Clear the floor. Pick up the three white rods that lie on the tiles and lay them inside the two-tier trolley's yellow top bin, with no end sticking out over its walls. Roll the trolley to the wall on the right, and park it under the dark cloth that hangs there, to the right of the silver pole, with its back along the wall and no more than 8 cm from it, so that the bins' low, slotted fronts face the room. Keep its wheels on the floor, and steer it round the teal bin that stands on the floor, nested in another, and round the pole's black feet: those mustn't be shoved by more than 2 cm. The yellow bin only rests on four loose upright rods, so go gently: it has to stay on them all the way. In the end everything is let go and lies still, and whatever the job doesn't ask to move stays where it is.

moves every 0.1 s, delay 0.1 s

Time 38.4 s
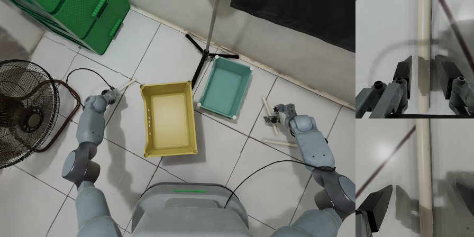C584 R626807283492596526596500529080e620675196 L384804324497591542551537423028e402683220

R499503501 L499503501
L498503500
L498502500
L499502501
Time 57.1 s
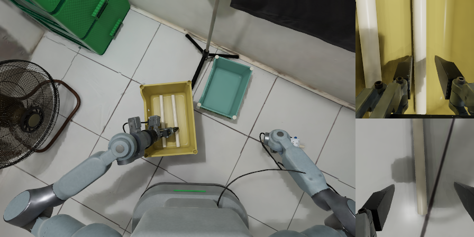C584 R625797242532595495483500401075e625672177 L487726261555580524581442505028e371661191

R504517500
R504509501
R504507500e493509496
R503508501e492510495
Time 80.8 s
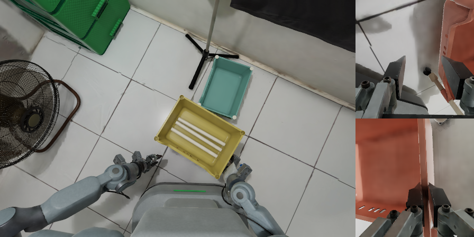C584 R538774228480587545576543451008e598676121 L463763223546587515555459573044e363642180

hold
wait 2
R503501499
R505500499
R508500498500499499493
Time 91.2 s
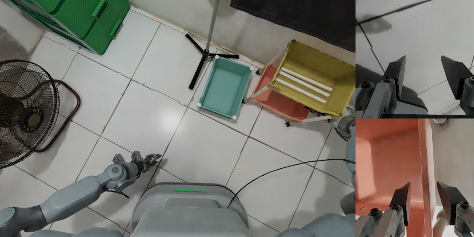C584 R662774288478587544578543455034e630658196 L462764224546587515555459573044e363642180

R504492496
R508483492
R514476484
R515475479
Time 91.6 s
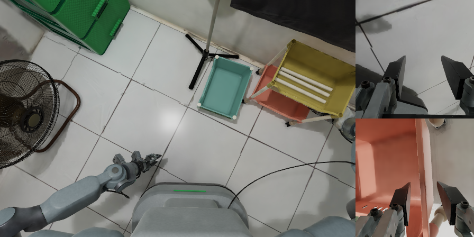C584 R665769286479587545578543455034e633654193 L462764224546587515555459573044e363642180

R515480475
R514486473
R509492469
R505494469e507479485
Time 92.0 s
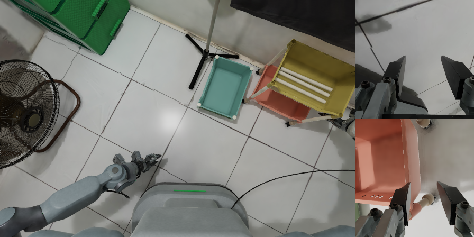C584 R672761276479587545578543455034e637645186 L462764224546587515555459573044e363642180

R500498479e504484493
R494500483
R489498486
R492499483
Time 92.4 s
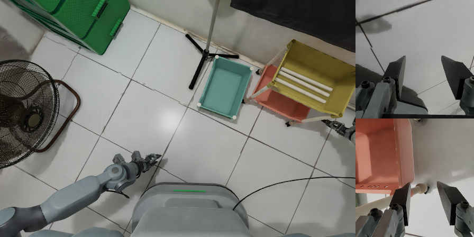C584 R673759267479587545578543455034e639638181 L462764224546587515555459573044e363642180

R492500487
R493500491
R496500492
R497500492
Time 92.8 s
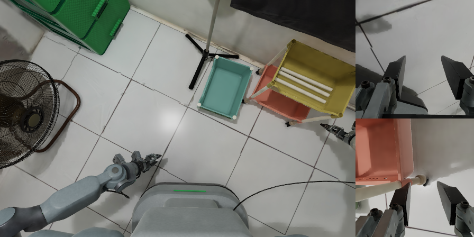C584 R670758263478587545578543455034e640634178 L462764224546587515555459573044e363642180

R497500491
R498499492
R498500492
R498500495
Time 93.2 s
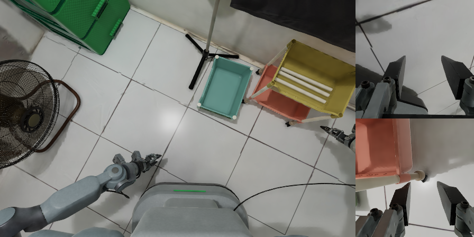C584 R670758260478587545578543455034e640632176 L462764224546587515555459573044e363642180

R498501497
hold
hold
hold
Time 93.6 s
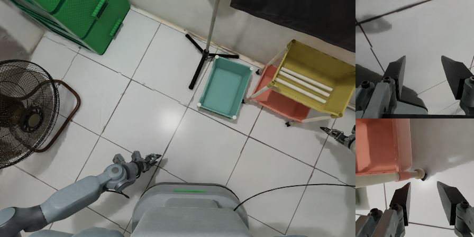C584 R670758259478587545578543455034e640631176 L462764224546587515555459573044e363642180

hold
hold
hold
hold
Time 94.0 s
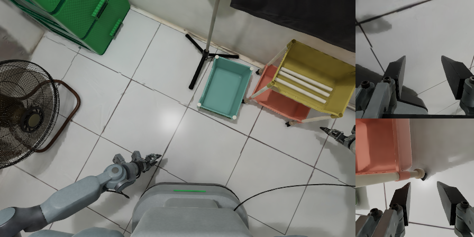C584 R669758259478587544578543455034e640631176 L462764224546587515555459573044e363642180

hold
hold
hold
hold
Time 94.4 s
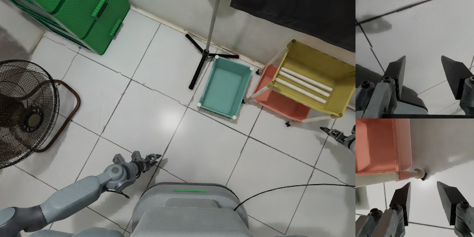C584 R669758259478587544578543455034e640631176 L462764224546587515555459573044e363642180

hold
hold
hold
hold
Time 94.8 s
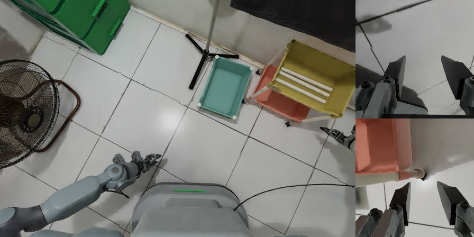C584 R669758259478587544578543455034e640631176 L462764224546587515555459573044e363642180

done
